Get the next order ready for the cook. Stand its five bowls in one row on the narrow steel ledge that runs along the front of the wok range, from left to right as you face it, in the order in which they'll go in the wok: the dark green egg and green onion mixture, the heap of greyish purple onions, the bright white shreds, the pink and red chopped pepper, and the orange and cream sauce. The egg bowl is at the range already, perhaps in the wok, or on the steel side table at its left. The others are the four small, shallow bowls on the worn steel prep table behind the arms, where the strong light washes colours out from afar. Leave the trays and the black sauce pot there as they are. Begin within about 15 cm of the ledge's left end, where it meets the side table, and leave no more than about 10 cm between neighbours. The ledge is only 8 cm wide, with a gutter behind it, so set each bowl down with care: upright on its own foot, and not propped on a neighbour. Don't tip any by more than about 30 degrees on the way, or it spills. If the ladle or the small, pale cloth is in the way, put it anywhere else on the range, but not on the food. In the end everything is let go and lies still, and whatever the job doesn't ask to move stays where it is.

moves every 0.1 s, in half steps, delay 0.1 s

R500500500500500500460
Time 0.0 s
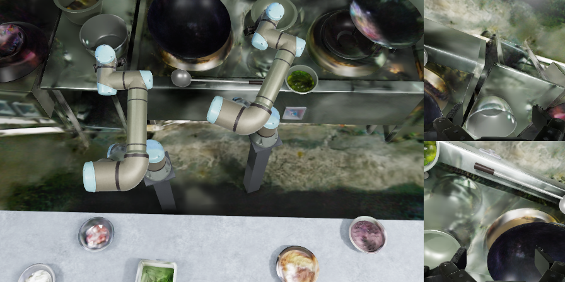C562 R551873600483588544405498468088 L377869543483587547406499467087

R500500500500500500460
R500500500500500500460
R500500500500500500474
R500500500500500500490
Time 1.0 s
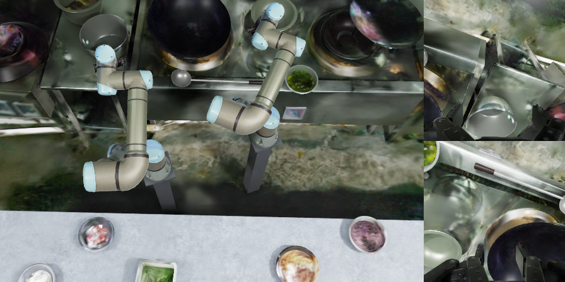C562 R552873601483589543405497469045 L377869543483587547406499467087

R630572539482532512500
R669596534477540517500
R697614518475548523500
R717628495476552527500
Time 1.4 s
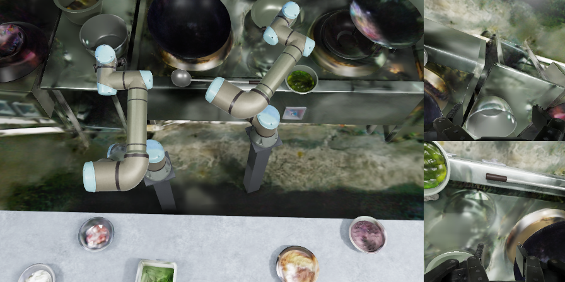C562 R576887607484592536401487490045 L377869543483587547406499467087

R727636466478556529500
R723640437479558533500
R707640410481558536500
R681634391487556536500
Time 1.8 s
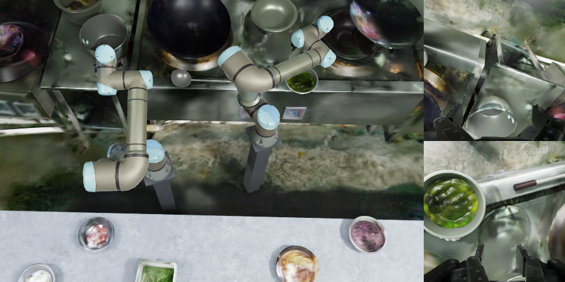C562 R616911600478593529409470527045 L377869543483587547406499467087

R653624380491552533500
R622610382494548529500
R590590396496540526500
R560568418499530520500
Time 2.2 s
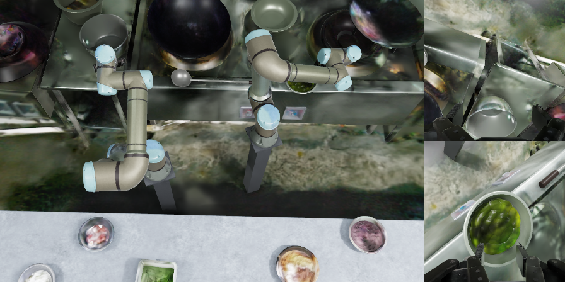C562 R643933579469589532430456556045 L377869543483587547406499467087

R534542446500518512500
R516518476499508506500
R505504495
hold
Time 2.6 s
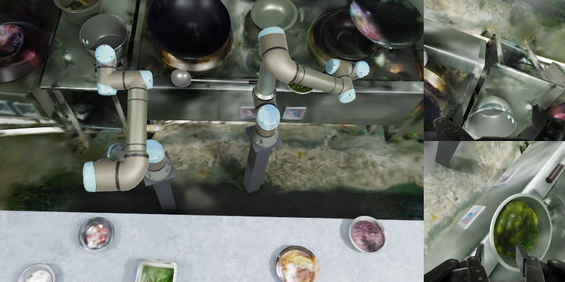C562 R649940570466587536440451563045 L377869543483587547406499467087

hold
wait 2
R499514504502500500500
R495548518506500499500
R487590536510500499500
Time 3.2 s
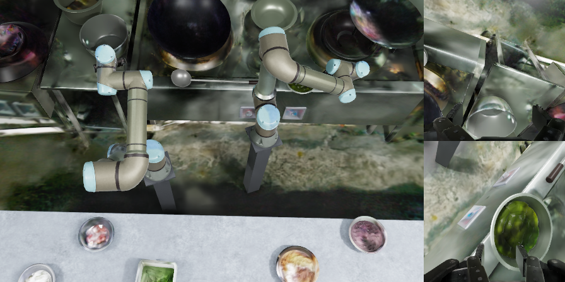C562 R649941571466587536440451563045 L377869543483587547406499467087

R473618549512500500500
R463622549514500502500
R458604542512500502500
R466570527508500501500
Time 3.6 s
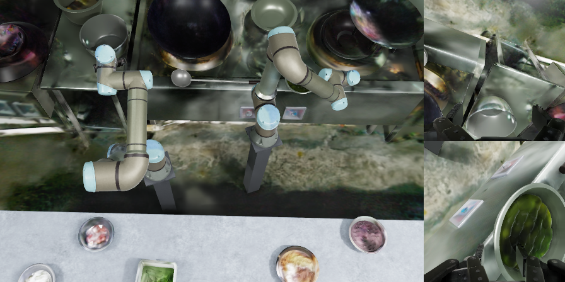C562 R645961579466584543440446559045 L377869543483587547406499467087

R480532513
R493508503
hold
hold
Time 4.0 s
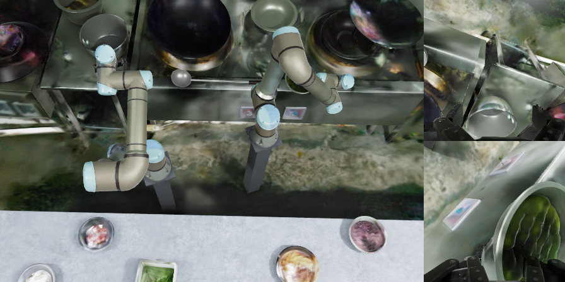C562 R641967581466583544440445558045 L377869543483587547406499467087

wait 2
R500500500500500500460
R500500500500500500460
R500500500500500500460
R500500500500500500472
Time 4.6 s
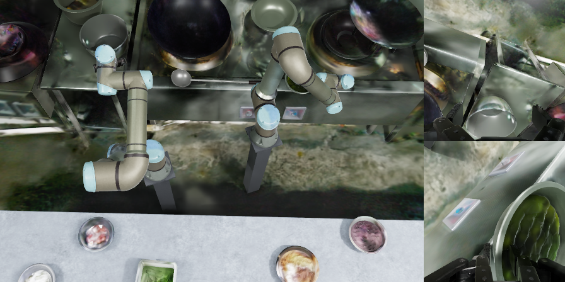C562 R641967581466583545440445558020 L377869543483587547406499467087

R500500500500500500487
R500500500500500500488
R500500500500500500488
hold
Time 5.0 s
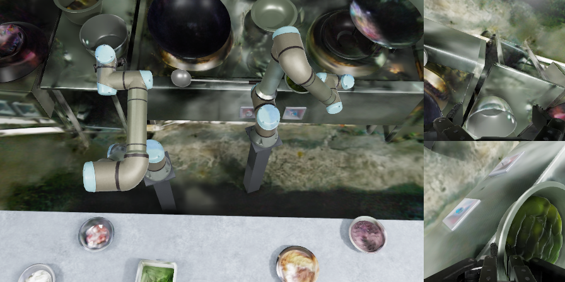C562 R641967581466583544440445558012 L377869543483587547406499467087

R500478500
R500458500
R502414500
R502386500
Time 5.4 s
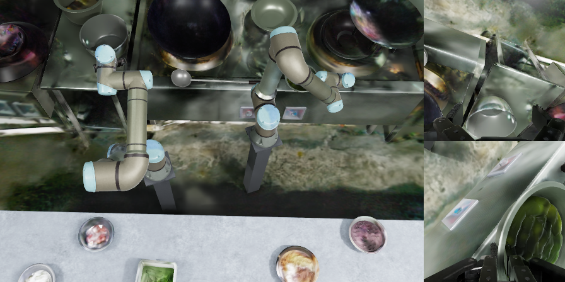C562 R641963581466583544440444558012 L377869543483587547406499467087

R502362500
R502364500
R502414500
R502462500
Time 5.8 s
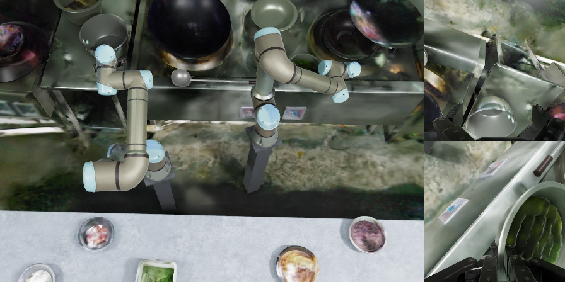C562 R641940581466583544440444558012 L377869543483587547406499467087

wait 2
R495498505
R481494520498498498490
R460488541496496497490
R435482559492494497490
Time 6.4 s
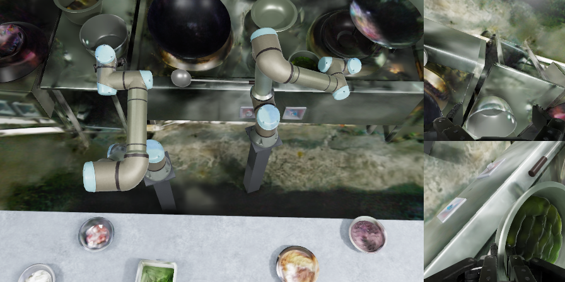C562 R639937583466583544440445558012 L377869543483587547406499467087

R413478574490494497490
R387472583488494496490
R364466588491492495490
R342460584491492493490
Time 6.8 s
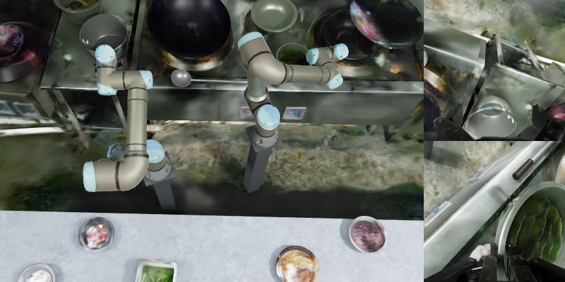C562 R626934595466586538437449559012 L377869543483587547406499467087

R323456578493492491490
R305454567495492493490
R293452551499492494490
R286450530501492494490
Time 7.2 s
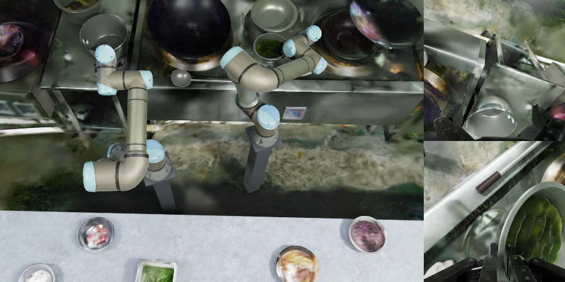C562 R590925610469589532431455557012 L377869543483587547406499467087

R282446509505494497490
R286446487506494499490
R294448468508494503490
R309450452508494503490
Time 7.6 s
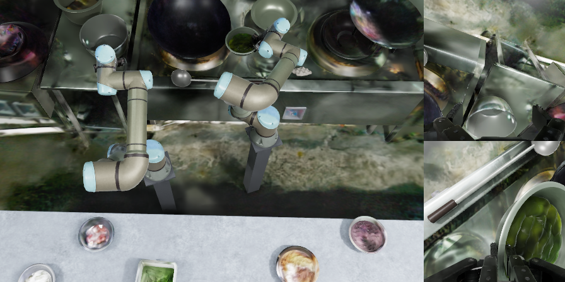C562 R551915612469589533428455553012 L377869543483587547406499467087

R326454443507494505490
R348456436507494507490
R374464435505496509490
R401468441505496507490
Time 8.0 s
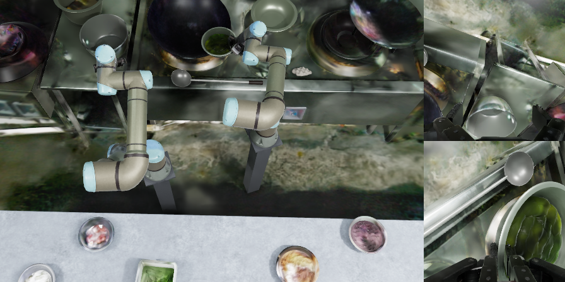C562 R520907601464586536428450548012 L377869543483587547406499467087

R428478453503498505490
R458486470
R482494487
R496498497
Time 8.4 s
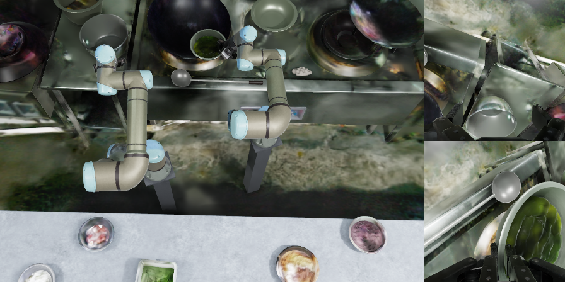C562 R508903593461585536429447546012 L377869543483587547406499467087

hold
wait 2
R497500506
R484504514500498500490
R460512527498496500490
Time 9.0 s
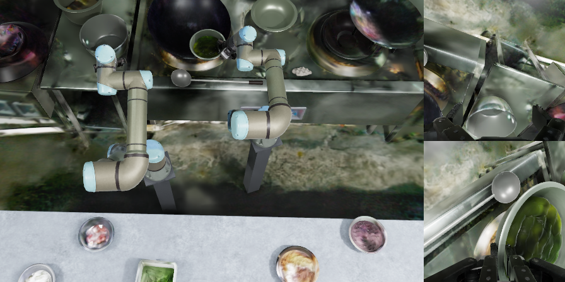C562 R507903594461585537429447546012 L377869543483587547406499467087

R432520541496496497490
R404534549497496495490
R376548551497496495490
R346566543
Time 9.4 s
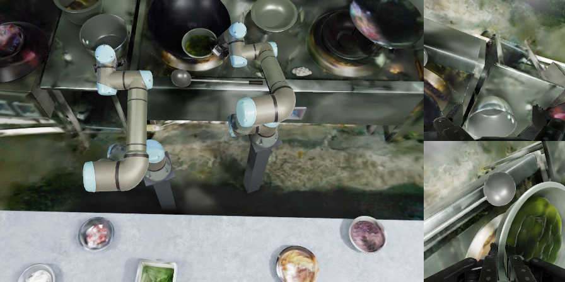C562 R494908601462586534427450546012 L377869543483587547406499467087

R320580529498496498490
R303598506
R294610483502496500490
R296620457
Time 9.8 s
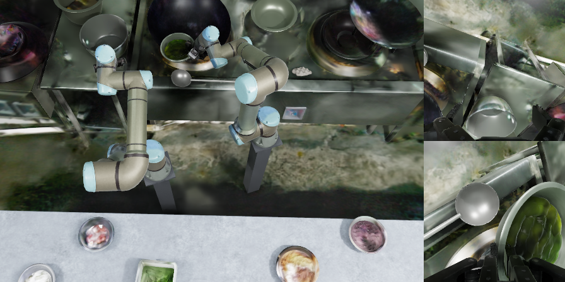C562 R462923605462587532425451544012 L377869543483587547406499467087

R307620438504496503490
R331614425
R362600422503496505490
R399578431
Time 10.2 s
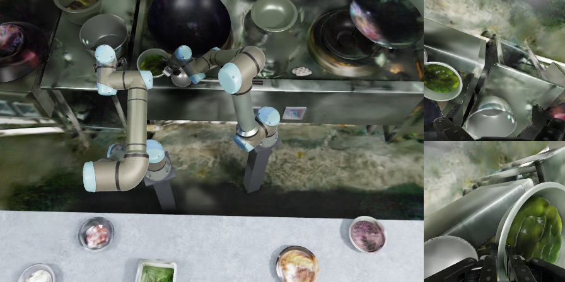C562 R428945593460586533425449542012 L377869543483587547406499467087

R438550455
R472522482
R492504497
hold
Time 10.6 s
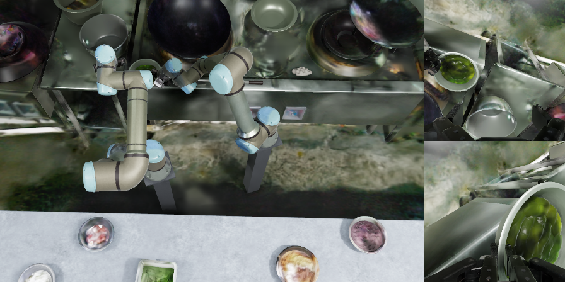C562 R418953586459585533425448541012 L377869543483587547406499467087

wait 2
R498524512
R499572532
R503596539
R502564527
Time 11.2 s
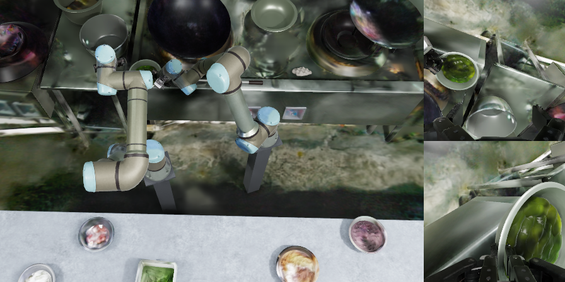C562 R417960589459585533425448541012 L377869543483587547406499467087

R501520508
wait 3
R500502502
R500504502
R500506500
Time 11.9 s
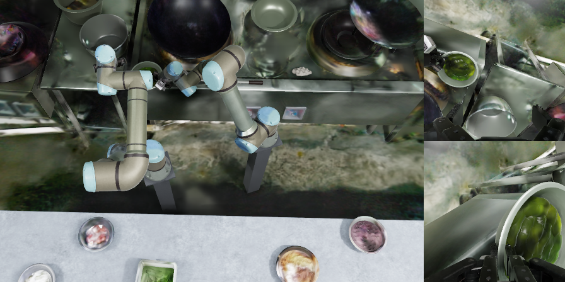C562 R418966591459585533425448541012 L377869543483587547406499467087

R500506500
R500506500
R502508500
R502508500
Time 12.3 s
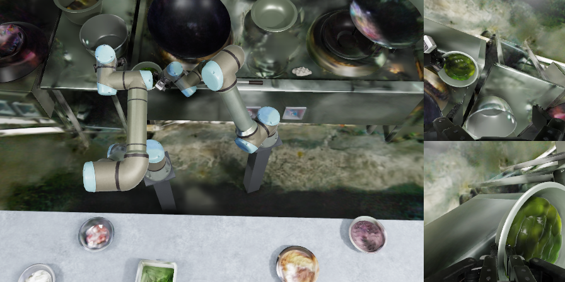C562 R417967591459585533425448541012 L377869543483587547406499467087

R502508500
R500508498
R500508498
R500508498
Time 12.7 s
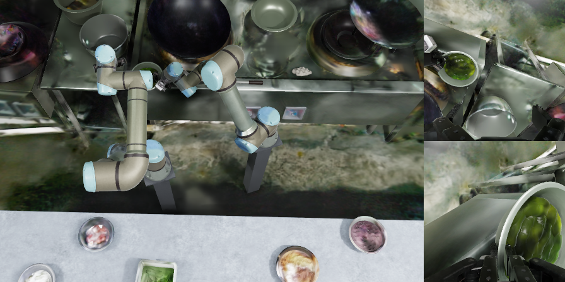C562 R417967591459585533425448541012 L377869543483587547406499467087

R502508498
R502510498
R502510498
R500500500
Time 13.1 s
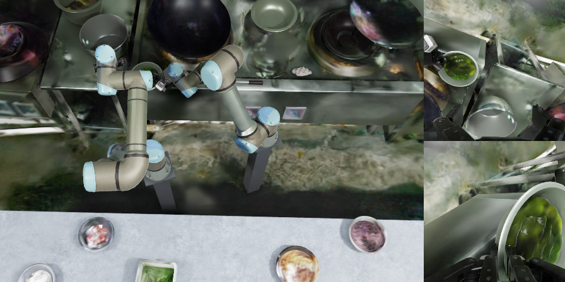C562 R417968591459585534425447541012 L377869543483587547406499467087

R500500500
hold
hold
R500500500502500502533
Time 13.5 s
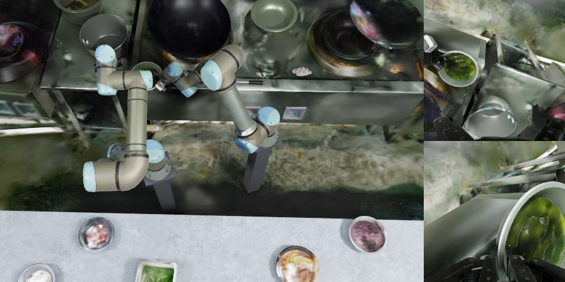C562 R417968591459585533425448541012 L377869543483587547406499467087

R500500500502500502533
R500500500500500500533
R502504498498500498522
R520460485500500500510
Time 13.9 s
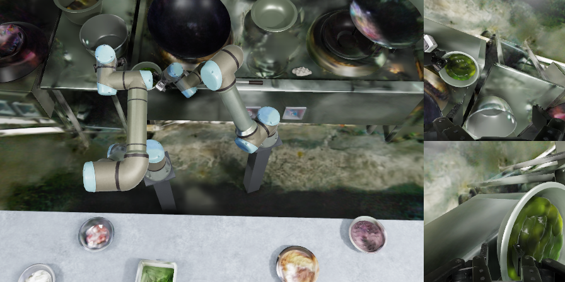C562 R417968591459585534425447541040 L377869543483587547406499467087

R539416467
R555384455
R555386453
R537428471
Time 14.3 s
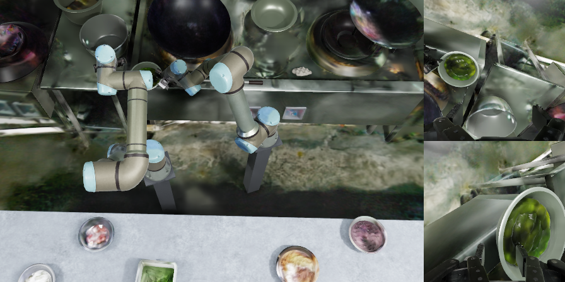C562 R424954586458584534426447541045 L377869543483587547406499467087

R516468486
hold
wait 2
R504502503498502498500
R516502514492510497500
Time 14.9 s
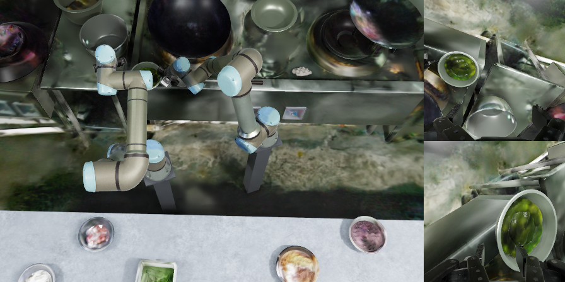C562 R427947583458584534426447541045 L377869543483587547406499467087

R536502531484522496500
R556500546479536495500
R574498551473546492500
R589494553469552490500
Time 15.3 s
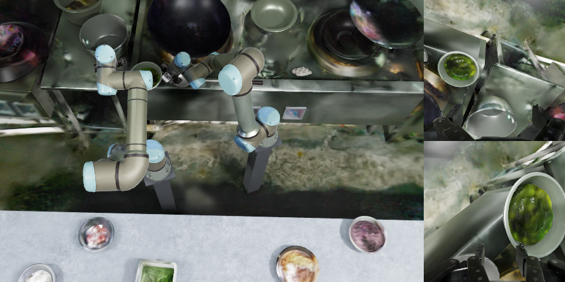C562 R434949588466589530431455557045 L377869543483587547406499467087

R602490553467558487500
R611486546466562487500
R614480539466564487500
R615476529467564487500
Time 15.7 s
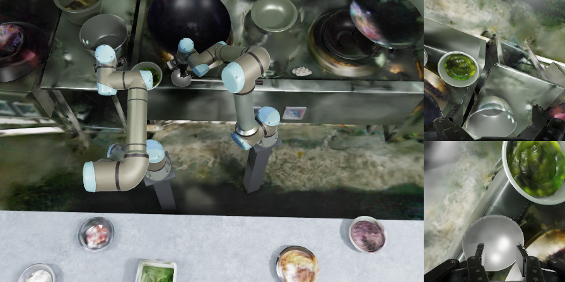C562 R453947597483597520455475586045 L377869543483587547406499467087

R609472518472560486500
R600472510476554486500
R584474504479546489500
R563478501485534492500
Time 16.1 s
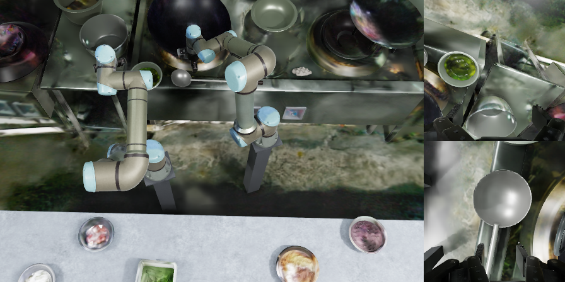C562 R472943600497600505488494599045 L377869543483587547406499467087

R538484499491522495500
R516490500496510497500
R506496501
hold
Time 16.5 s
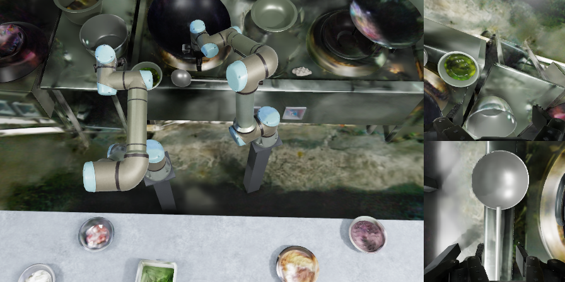C562 R479941600500600499501501600045 L377869543483587547406499467087

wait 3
R507514505
R527558512
R552612516
R575650511
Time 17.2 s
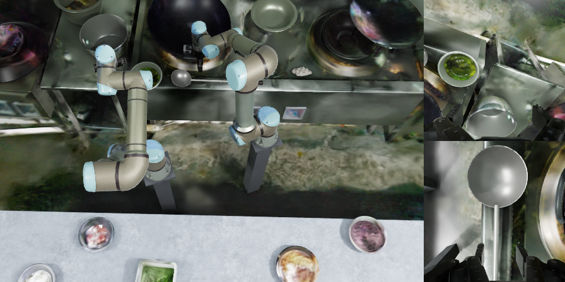C562 R482947601500600500501500600045 L377869543483587547406499467087

R583652500
R578630491
R554586488
R527540492
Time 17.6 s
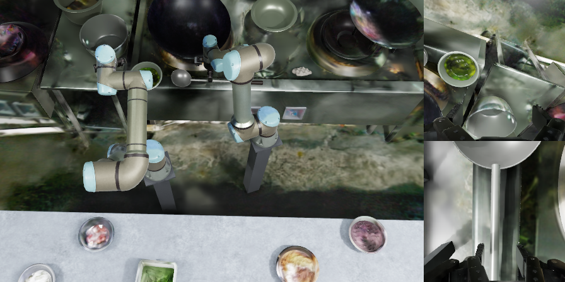C562 R494969602500600500501500600045 L377869543483587547406499467087

R507512497
hold
hold
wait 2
R500500500500498500460
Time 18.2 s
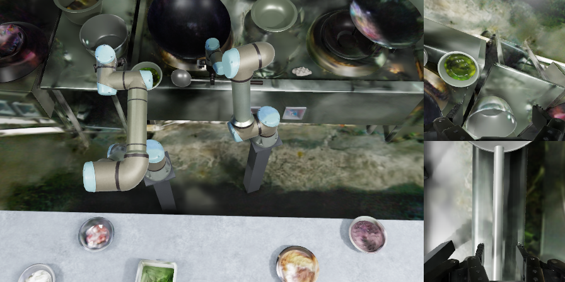C562 R497974601500600500501500600045 L377869543483587547406499467087

R500500500500498500460
R500500500500498500460
R500500500500500500473
R500498500500500500486
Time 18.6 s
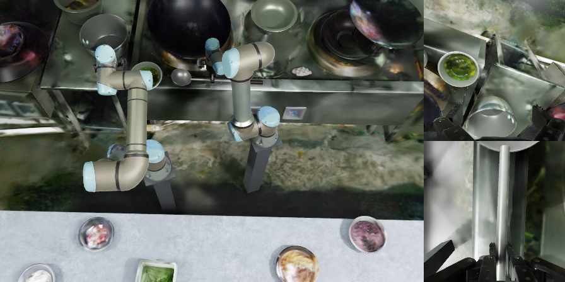C562 R498974601500600500500500600015 L377869543483587547406499467087

R500498500500500500486
R500498500500500500486
hold
R500478500
R500458500
R500414502
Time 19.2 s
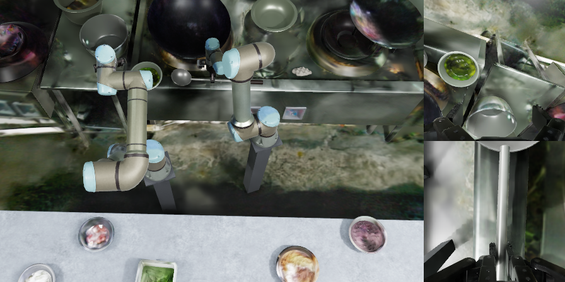C562 R498973601500600500501500600015 L377869543483587547406499467087

R500386502
R498362502
R500364502
R500412502
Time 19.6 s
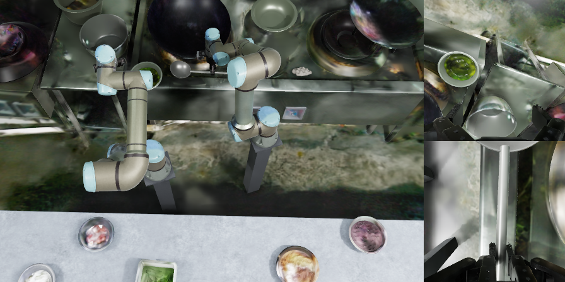C562 R498953601500600500501500600015 L377869543483587547406499467087

R500462500
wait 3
R508500503
R527500510
R560500521
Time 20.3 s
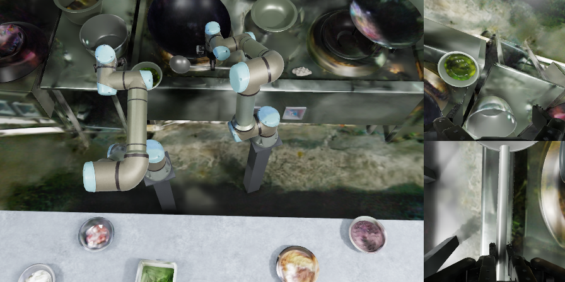C562 R498945601500600500501500600015 L377869543483587547406499467087

R593498527
R625498532
R649498530
R669500522
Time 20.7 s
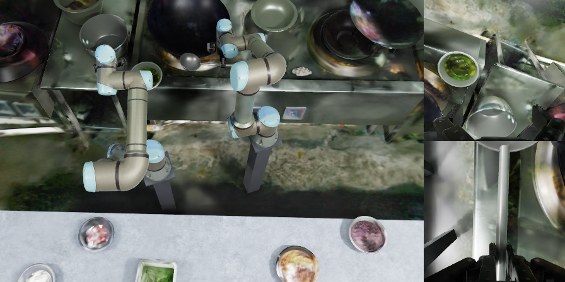C562 R516944606500600500500500600015 L377869543483587547406499467087

R682500510
R691502495
R693504477
R690506461500502500490
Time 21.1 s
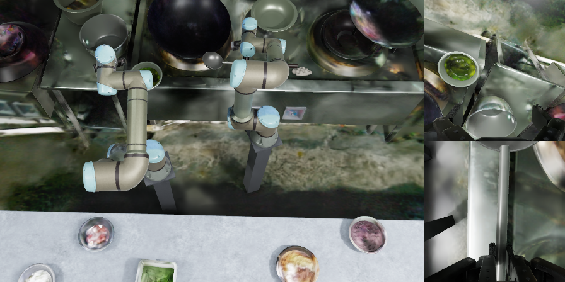C562 R549945607500600500501500600015 L377869543483587547406499467087

R680508445
R667508431
R653510423
R635512416
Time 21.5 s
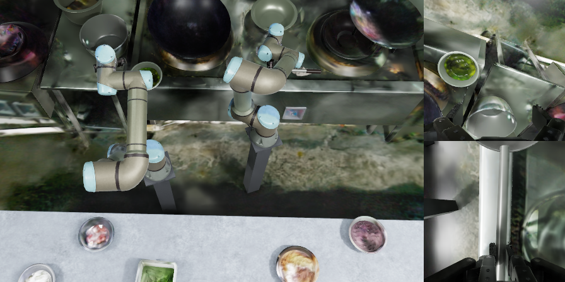C562 R577946599500600500501500600015 L377869543483587547406499467087

R615514416
R595512419
R575510428
R557510440
